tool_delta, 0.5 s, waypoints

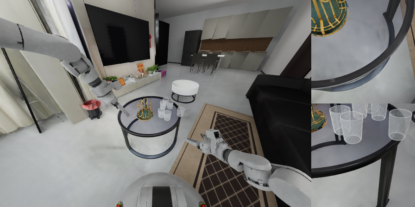R 265 540 402, -21 56 80, 97 0 26, 119. L -229 372 487, 25 93 28, 74 0 -67, 119. Base. Camera 696, 0 54 84, 100 1 0

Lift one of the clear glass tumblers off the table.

R500500500500500500500 L500500500500500500500 B522488508
